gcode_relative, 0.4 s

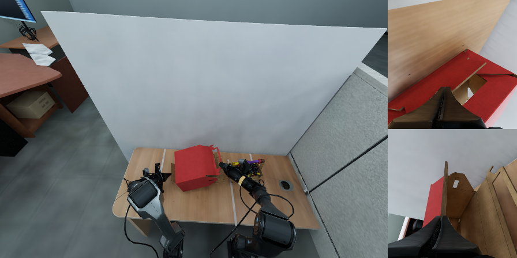R 343 -59 177, 72 63 -28, 9 -49 -87, 2. L 314 236 70, 64 -58 -51, 72 22 66, 0. Camera -120 79 924, 69 3 -72, 8 -100 3

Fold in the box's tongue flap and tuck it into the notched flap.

T1 G91 G1 X2.5 Y-3.2 Z2.4 A-3.3 B-0.9 C0.1 S0.0
T2 G91 G1 X-0.1 Y0.5 Z0.1
